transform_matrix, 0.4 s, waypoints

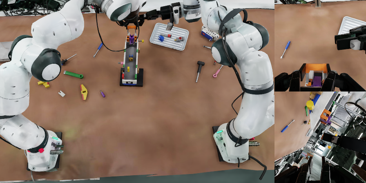R 641 -47 306, -9 99 -13, -51 7 85, 26. L 579 12 294, 25 -1 -97, -3 -100 1, 52. Camera -271 20 1221, 43 -2 -90, -4 -100 0
right matrix: -0.853 -0.515 -0.085 0.641 -0.141 0.070 0.988 -0.047 -0.502 0.854 -0.132 0.306; gripper: 0.026
left matrix: 0.967 -0.034 0.251 0.579 -0.031 -0.999 -0.015 0.012 0.251 0.006 -0.968 0.294; gripper: 0.052

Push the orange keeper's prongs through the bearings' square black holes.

right matrix: -0.853 -0.515 -0.084 0.641 -0.139 0.070 0.988 -0.047 -0.502 0.855 -0.131 0.306
left matrix: 0.960 -0.083 0.269 0.585 -0.081 -0.997 -0.017 0.007 0.269 -0.006 -0.963 0.274; gripper: 0.012
